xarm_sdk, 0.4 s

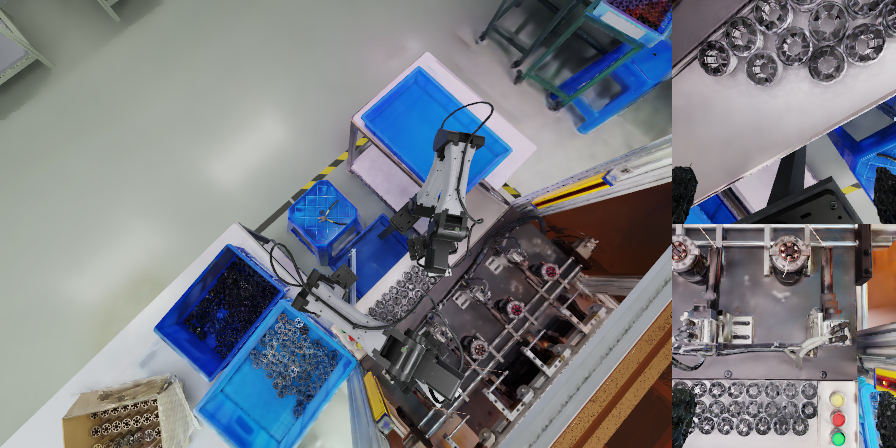R 279 -170 312, 49 -1 -87, -1 -100 0, 94. L 128 107 134, 23 1 -97, -57 -81 -14, 94. Camera -31 -166 1075, -13 12 -98, 69 73 0
right.set_servo_cartesian([278.7, -170.3, 312.4, 179.8, -29.5, -0.7])
right.set_gripper_position(850)
left.set_servo_cartesian([127.5, 107.3, 133.9, -171.9, -10.4, -36.4])
left.set_gripper_position(850)

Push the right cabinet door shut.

left.set_servo_cartesian([92.6, 85.3, 96.8, -171.4, -9.5, -41.9])
